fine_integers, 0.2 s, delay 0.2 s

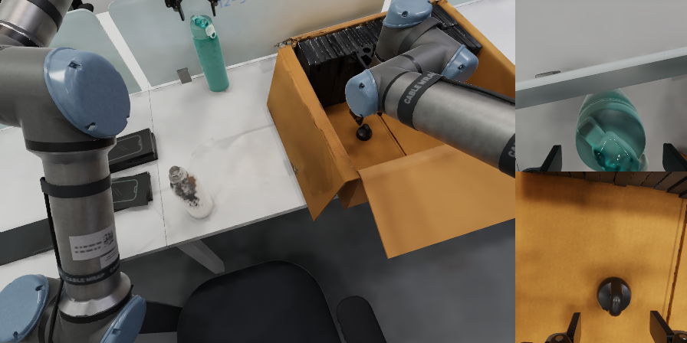R 627 -153 96, 0 -1 -100, 58 -82 0, 64. L 788 356 266, 1 0 -100, 27 -96 0, 88. Camera 71 -12 757, 45 18 -88, 20 -97 -10
62730,-15321,9634,29904,9457,-38,6374,78813,35551,26641,31122,4257,98,8760

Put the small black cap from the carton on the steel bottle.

62855,-15676,2368,29907,9483,-77,6426,67987,38474,34089,31081,4574,19,8599
